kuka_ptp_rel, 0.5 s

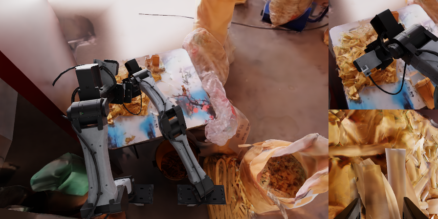R joints 32 152 149 -58 -22 -89, 486 214 87, 17 56 -81, 76 45 47, 40. L joints 10 73 104 -71 12 10, 307 178 399, 77 -7 -63, -10 -100 -1, 98. Camera -101 0 974, 48 1 -88, 1 -100 0

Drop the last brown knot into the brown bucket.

R: PTP_REL {A1 -0.04, A2 0.03, A3 0.12, A4 -0.08, A5 -0.02, A6 -0.05}
R: GRIP(40.9)
